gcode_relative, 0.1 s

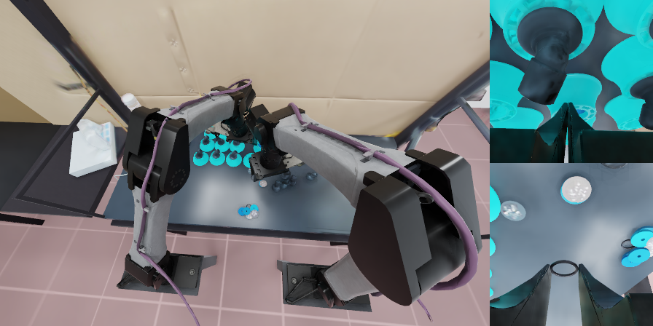R 284 -27 77, 2 1 -100, -94 -35 -2, 22. L 439 -12 37, 12 -16 -98, 97 -17 15, 0. Camera 66 -19 587, 46 6 -89, 7 -100 -3

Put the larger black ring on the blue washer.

T1 G91 G1 X17.9 Y-4.3 Z-0.6 A0.7 B-0.6 C-4.2 S16.4
